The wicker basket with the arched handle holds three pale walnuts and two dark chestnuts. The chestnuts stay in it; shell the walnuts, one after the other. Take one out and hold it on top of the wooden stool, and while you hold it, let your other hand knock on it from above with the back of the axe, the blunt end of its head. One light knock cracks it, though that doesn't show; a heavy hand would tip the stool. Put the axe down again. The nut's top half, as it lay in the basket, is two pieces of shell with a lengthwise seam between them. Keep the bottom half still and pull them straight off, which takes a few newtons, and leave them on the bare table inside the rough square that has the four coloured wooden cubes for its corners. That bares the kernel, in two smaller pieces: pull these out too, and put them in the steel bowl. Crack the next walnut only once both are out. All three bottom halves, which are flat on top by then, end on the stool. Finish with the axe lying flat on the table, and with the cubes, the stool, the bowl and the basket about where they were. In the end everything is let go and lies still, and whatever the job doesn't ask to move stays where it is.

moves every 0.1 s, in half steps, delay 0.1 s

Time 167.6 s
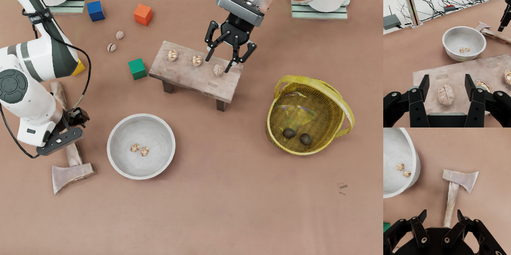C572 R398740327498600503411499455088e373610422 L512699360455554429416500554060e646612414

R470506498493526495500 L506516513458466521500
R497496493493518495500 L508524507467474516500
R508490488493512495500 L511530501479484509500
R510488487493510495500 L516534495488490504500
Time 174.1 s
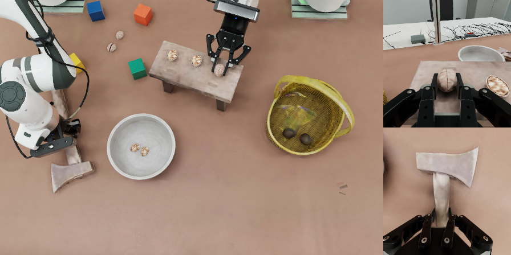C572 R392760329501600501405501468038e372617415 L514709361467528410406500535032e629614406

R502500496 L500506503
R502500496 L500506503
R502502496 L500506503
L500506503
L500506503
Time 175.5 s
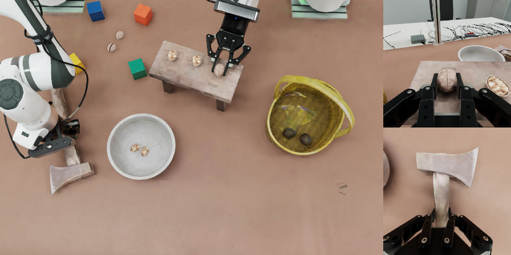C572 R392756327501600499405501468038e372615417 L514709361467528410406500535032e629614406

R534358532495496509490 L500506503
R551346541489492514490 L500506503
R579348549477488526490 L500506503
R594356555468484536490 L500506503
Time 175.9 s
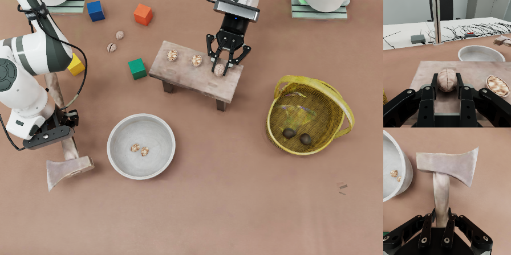C572 R398737328499600494406497465038e373606427 L514709361467528410406500535032e629614406

R607366555458480544490 L500506503
R611374551454478545490 L500506503
R606386542450472543490 L500506503
R596394530449466542490 L500506503
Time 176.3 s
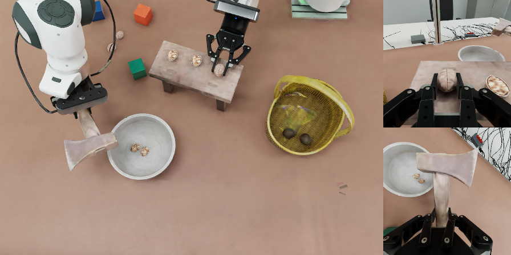C572 R418718336483595473414472457038e377597443 L514709361467528410406500535032e629614406

R585408519448460537490 L500506503
R578416511448454537490 L500506503
R577422509447450536490 L500506503
R580422510447448536490 L500506503
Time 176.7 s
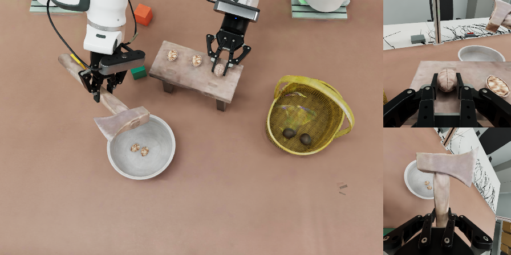C572 R434707342477581446433447449038e379594452 L514709361467528410406500535032e629614406

R586420510445448534490 L500506503
R590414509442448534490 L500506503
R596406510442448534490 L500506503
R601398511441448535490 L500506503
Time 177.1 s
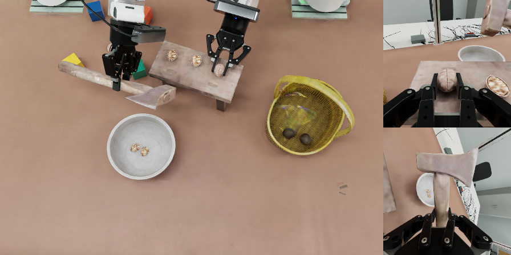C572 R448701346485563423459426447038e380593456 L514709361467528410406500535032e629614406

R611388513439452536490 L500506503
R619378517437454536490 L500506503
R626372519437458536490 L500506503
R634372520437460536490 L500506503
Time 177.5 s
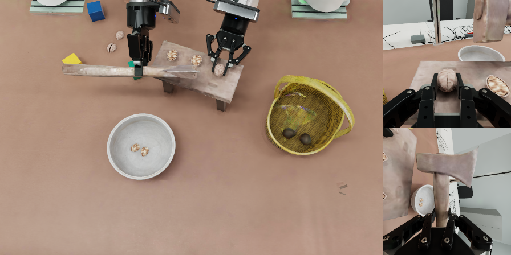C572 R464691351498540409487409460038e382593459 L514709361467528410406500535032e629614406

R623388511444468533490 L500506503
R613404503453474528490 L500506503
R591428488464482519490 L500506503
R574444476473490511490 L500506503
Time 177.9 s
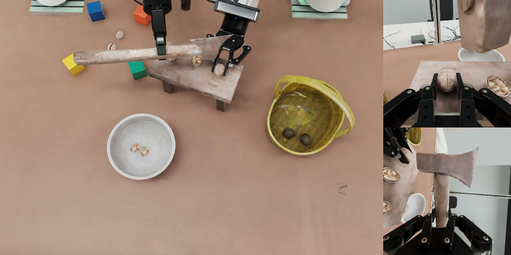C572 R478680358510521403506402479038e385593461 L514709361467528410406500535032e629614406

R554454469479494506490 L500506503
R542458469481498502490 L500506503
R536458471481498502490 L500506503
R534458472483498501490 L500506503
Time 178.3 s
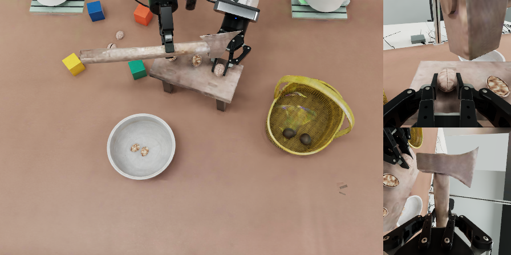C572 R482679357512519403510402482038e386594460 L514709361467528410406500535032e629614406

R534458475483498501490 L501506504
R534458475483498501490 L500506503
R531464478486498501490 L500506503
R524478485490498500490 L500506503
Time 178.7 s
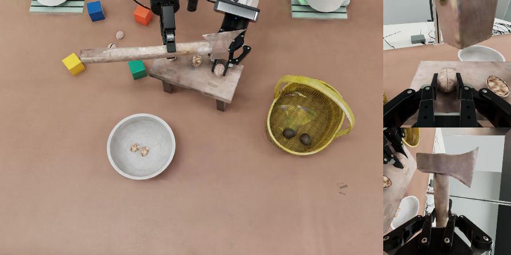C572 R483676356512514402511401487038e387595459 L514709361467528410406500535032e629614406

R515492493 L500506503
R503500497 L500506503
L500506503
R494500502 L501506504
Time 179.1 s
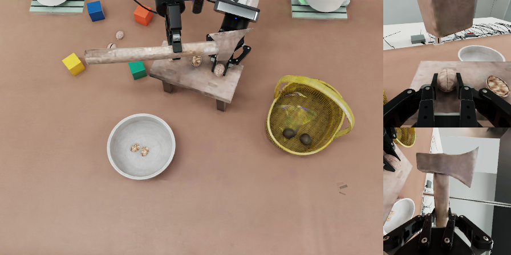C572 R487674354513511401511401490038e389596458 L514709361467528410406500535032e629614406

R493498501 L500506503
R493498501 L500506503
R496496498500498500490 L500506503
R497494497500496503490 L500506503
R504490489501488507490 L500506503
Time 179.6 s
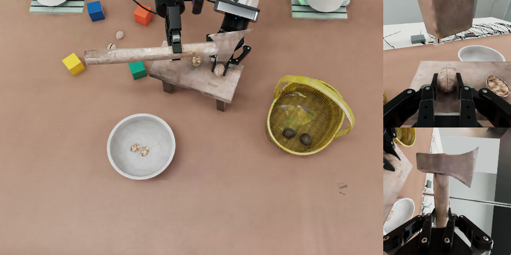C572 R486674354513511401512401491038e390596458 L514709361467528410406500535032e629614406

R510488484502482512490 L500506503
R514488479504476515490 L500506503
R513484474504476515490 L500506503
R508482478504480512490 L500506503
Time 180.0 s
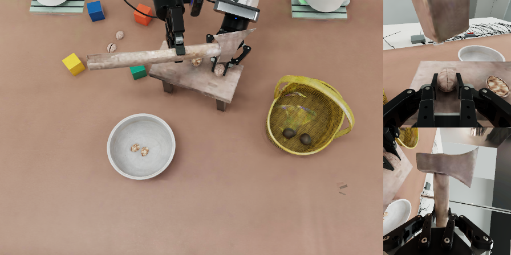C572 R489673351520510403517402493038e389596457 L514709361467528410406500535032e629614406

R503482485505484509490 L500506503
R501500494505490506490 L501506504
R501516502505494503490 L500506503
R501614504504496502490 L501506504
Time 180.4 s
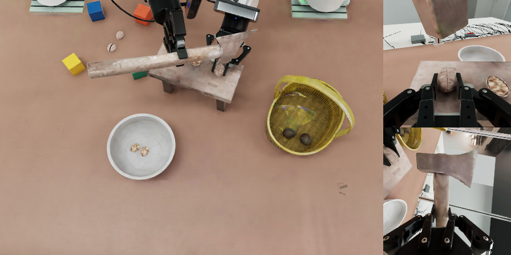C572 R490671348526511404522403495038e388596456 L514709361467528410406500535032e629614406

R498710504506496501490 L500506503
R497616503507498499490 L500506503
R498488501506502498490 L500506503
R504396505506500498490 L500506503
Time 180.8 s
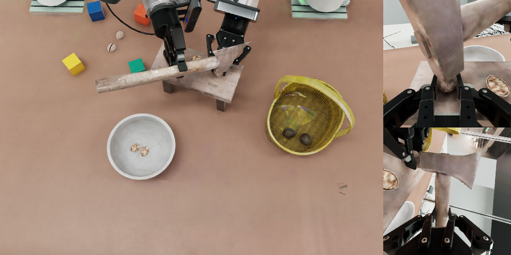C572 R489687348528511405524403495039e392599453 L514709361467528410406500535032e629614406

R502364512506498498490 L500506503
R490398513506500498490 L500506503
R482448512507502499490 L500506503
R480494511510502500490 L500506503
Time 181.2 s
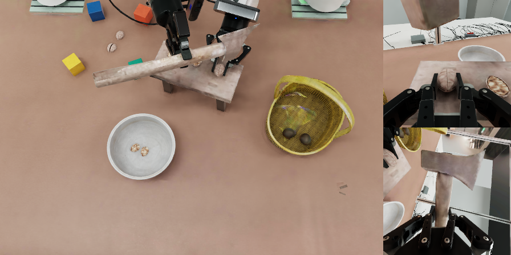C572 R492670347529509405522403498039e388596456 L514709361467528410406500535032e629614406

R482522509511504501490 L500506503
R482526509511504501490 L500506503
R483520508511504501490 L500506503
R488512507508502501490 L500506503
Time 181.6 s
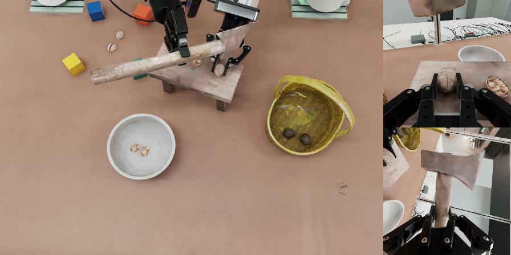C572 R491670348528511405523403496039e387595457 L514709361467528410406500535032e629614406

R494502505 L500506503
R495496504 L500506503
R495492504 L500506503
R497490503 L500506503
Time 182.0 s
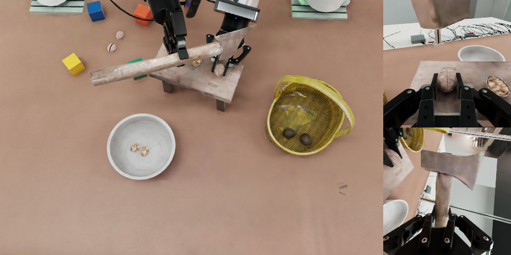C572 R490672348528514405523403493039e386595457 L514709361467528410406500535032e629614406

R497492503 L500506503
R497496503 L500506503
L500506503
L500506503
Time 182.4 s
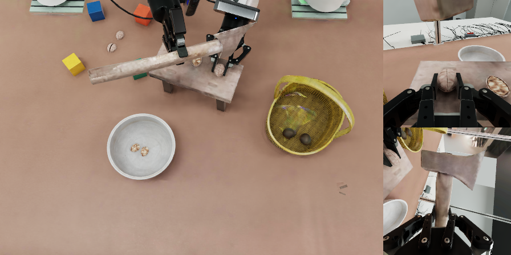C572 R490670349528513405523403493039e386595457 L514709361467528410406500535032e629614406

L500506503
L500506503
L500506503
L500506503
R491508495503504497490 L500506503
R481514492508508494490 L500506503
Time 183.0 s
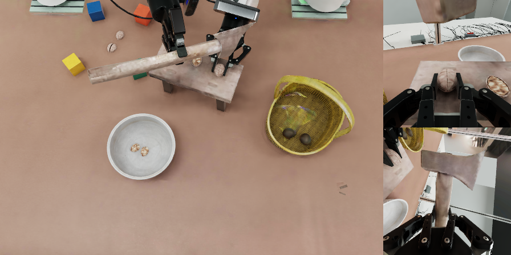C572 R489671349528514405523403493039e385595457 L514709361467528410406500535032e629614406

R453532487518518488490 L500506503
R429546483527528483490 L500506503
R400562475538538477490 L500506503
R382572472544544475490 L500506503
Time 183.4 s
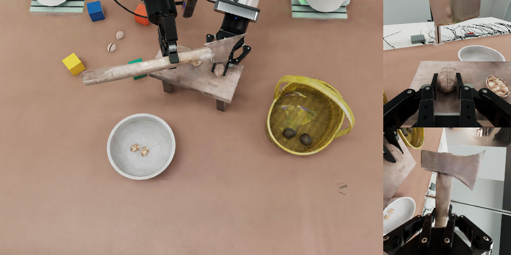C572 R483676347518522404516403481039e385594457 L514709361467528410406500535032e629614406

R371576471549548471490 L500506503
R367576469547548469490 L500506503
R367574469547548469490 L500506503
R368576471549548471490 L500506503
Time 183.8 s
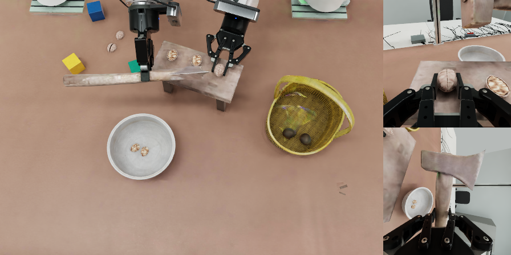C572 R464688343499545411494411455039e382594456 L514709361467528410406500535032e629614406

R369576472549550471490 L500506503
R372576472549550471490 L500506503
R375578473547550469490 L500506503
R376580471547548469490 L500506503
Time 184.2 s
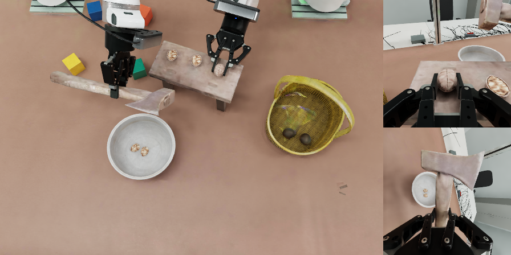C572 R443700339485569429466429438039e379594453 L514709361467528410406500535032e629614406

R378584470547548469490 L500506503
R378590467549548471490 L500506503
R381594465550550470490 L500506503
R386598461549550471490 L500506503
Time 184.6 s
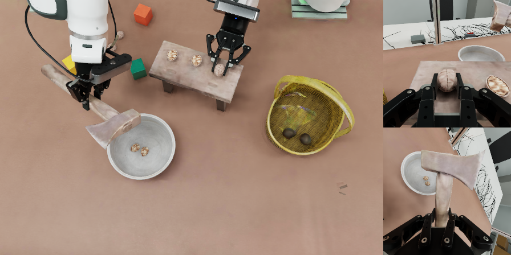C572 R422710336481587455440453435039e375594449 L514709361467528410406500535032e629614406

R390598453549550471490 L500506503
R389596449547552472490 L500506503
R399600448545548476490 L500506503
R410604452542544479490 L500506503
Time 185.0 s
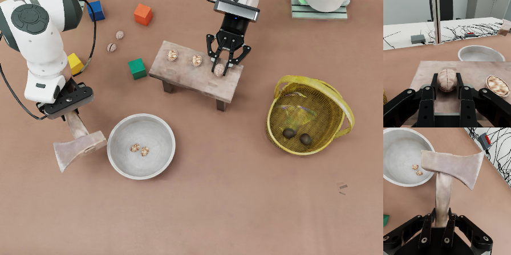C572 R403722333489598483419481445039e373598440 L514709361467528410406500535032e629614406

R439614459534534485490 L500506503
R462624469527524489490 L500506503
R490628478518514493490 L500506503
R507630487512508496490 L500506503
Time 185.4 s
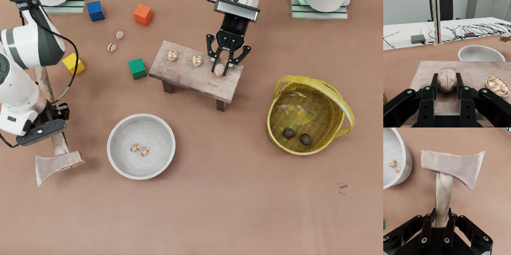C572 R390736329495600499410495458039e371605428 L514709361467528410406500535032e629614406

R515616490507506497490 L500506503
R516602487 L500506503
R511578488 L500506503
R507560487 L500506503
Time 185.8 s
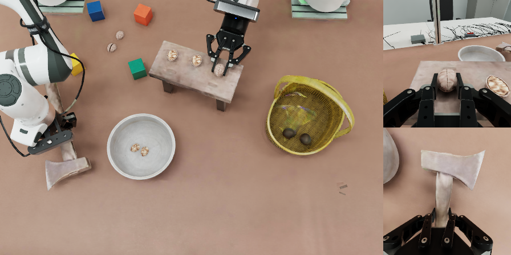C572 R391751329497600503409498459039e372612420 L514709361467528410406500535032e629614406

R504542489 L500506503
R504532489 L500506503
R504526492 L500506503
R502524493 L500506503
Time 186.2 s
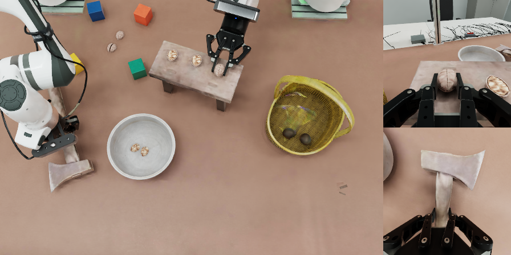C572 R391755328497600503409498459039e373615417 L514709361467528410406500535032e629614406

R503524495 L500506503
R502526496 L500506503
R502526496 L500506503
R502524496 L500506503
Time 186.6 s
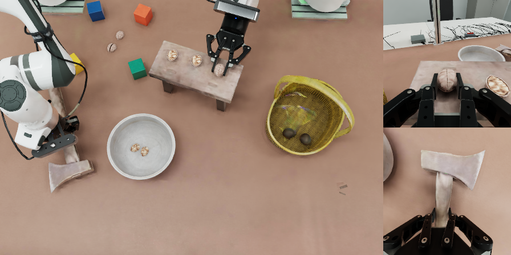C572 R391755328497600503409498459039e373615417 L514709361467528410406500535032e629614406

R501518494 L500506503
R501510494 L500506503
R499502496 L500506503
R499496498 L500506503
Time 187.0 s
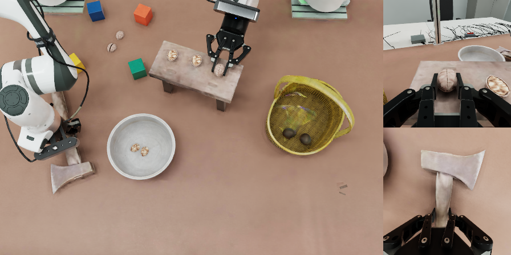C572 R392758328497600504408499460039e373617415 L514709361467528410406500535032e629614406

R500494503 L500506503
R499494506 L500506503
R499494506 L500506503
R499494506 L500506503
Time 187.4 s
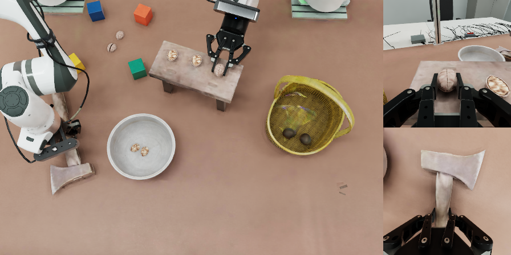C572 R392758327497600503408499461039e373618415 L514709361467528410406500535032e629614406

R499496506 L500506503
R499498506 L500506503
R499504506 L500506503
R499508506 L500506503
R499510506 L500506503
R499512506 L500506503
R499512506501498502532 L500506503
R499512506501498502532 L500506503
R499512506501498502532 L500506503
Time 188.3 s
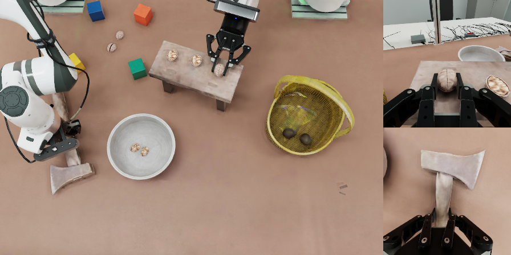C572 R392758327497600503408499461043e373618415 L514709361467528410406500535032e629614406

R499514508501498502522 L500506503
R499520511501498502508 L500506503
R497524513 L500506503
R497524513 L500506503
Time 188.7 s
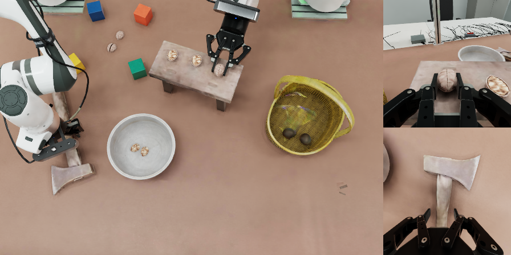C572 R392757326498600503408499461070e373617415 L514709361467528410406500535032e629614406

R498520510 L500506503
R498516504 L500506503
R499508498 L500506503
R497502497 L500506503
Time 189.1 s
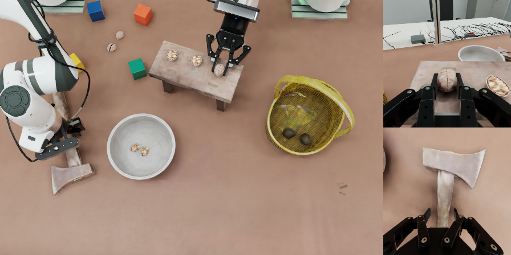C572 R392760328497600504408499460070e373618414 L514709361467528410406500535032e629614406

R496498495 L500506503
R496496495 L500506503
R496496498 L500506503
R496486498 L500506503
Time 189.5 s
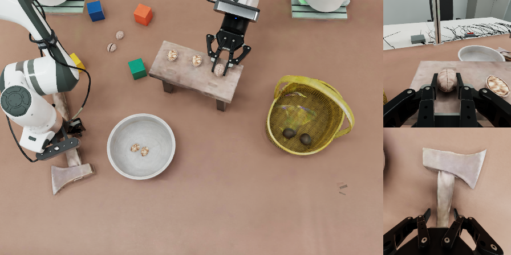C572 R392760328497600503408499460070e374618414 L514709361467528410406500535032e629614406

R496474498 L500506503
R502446499 L500506503
R506418501 L500506503
R529388507503496500479 L500506503
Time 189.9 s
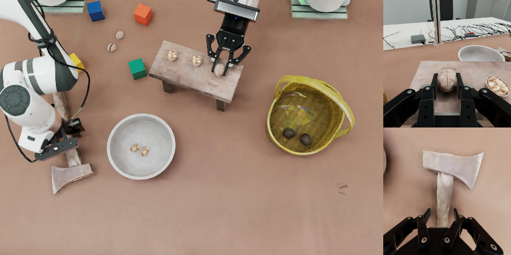C572 R392758327497600502408498460070e374617415 L514709361467528410406500535032e629614406

R548370518506494501479 L500506503
R585362526506490501482 L500506503
R616364529506488498500 L500506503
R639370532506488498500 L500506503
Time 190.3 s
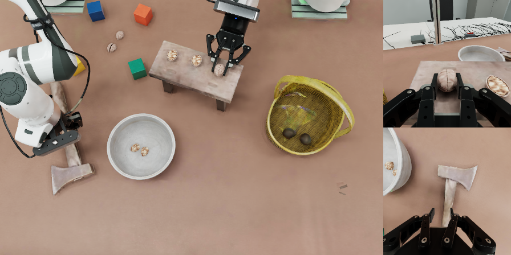C572 R399742327497600502410498456049e375611422 L514709361467528410406500535032e629614406

R648378530506488498500 L500506503
R649382528506488498500 L500506503
R647384525507488499500 L500506503
R644384522507486499500 L500506503
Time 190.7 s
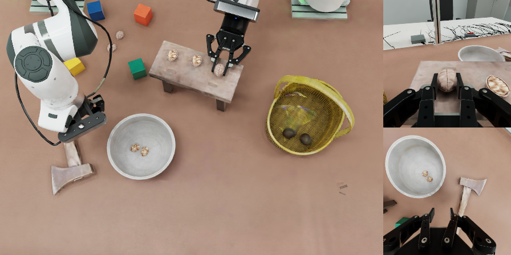C572 R422724331498600502414499449049e379606429 L514709361467528410406500535032e629614406

R644382519509486498500 L500506503
R649390521506486498500 L500506503
R653400520506484498500 L500506503
R662428526506480498500 L500506503
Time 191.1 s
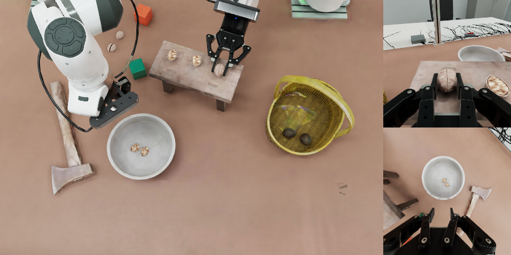C572 R443707335499600503419501441049e384606431 L514709361467528410406500535032e629614406

R671452526507478499500 L500506503
R678480529506474501500 L500506503
R683496529506472501500 L500506503
R686504532504470499500 L500506503
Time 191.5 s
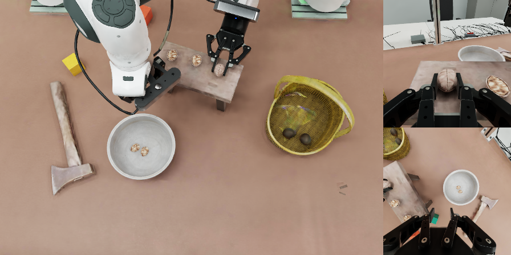C572 R468698342500600503428502431049e392611430 L514709361467528410406500535032e629614406

R684502533504468499500 L500506503
R673490542502462499500 L500506503
R667476550500456497500 L500506503
R639470557500452497500 L500506503
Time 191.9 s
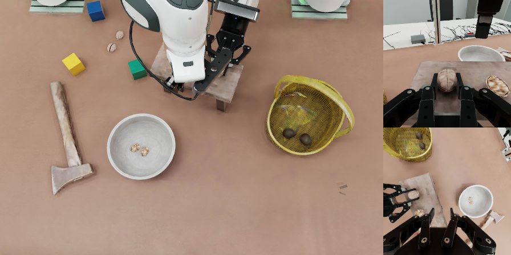C572 R495698349499600502441501420049e405622427 L514709361467528410406500535032e629614406

R617466562499452498500 L500506503
R581482553500462497500 L500506503
R555496543500472497500 L500506503
R527514530503482497500 L500506503
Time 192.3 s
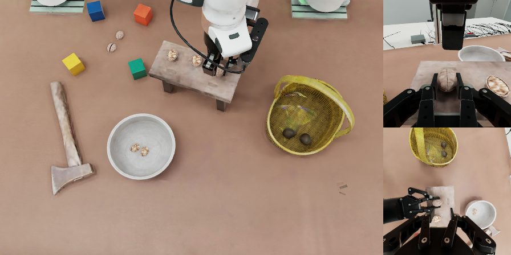C572 R513695359499600499459498409049e416631429 L514709361467528410406500535032e629614406

R512524521504488499500 L500506503
R506524513504492499500 L500506503
R502522512504494499500 L500506503
R502514509504496499500 L500506503
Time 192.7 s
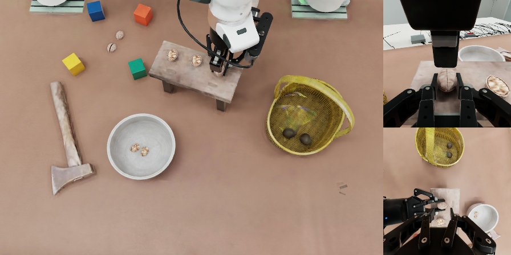C572 R515697362499600499463498407049e417632430 L514709361467528410406500535032e629614406

R501508507 L500506503
R501502507 L500506503
R501502507 L500506503
R501502507 L500506503
R501502507 L500506503
R499502506 L500506503
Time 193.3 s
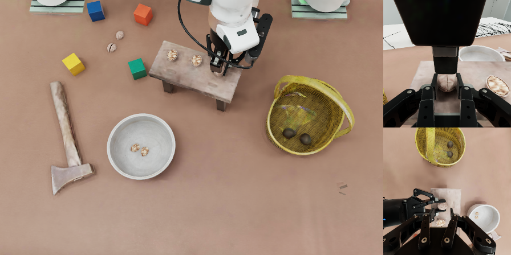C572 R516699363499600499463499407049e417632430 L514709361467528410406500535032e629614406

L500506503
L500506503
R497500497 L500506503
L500506503
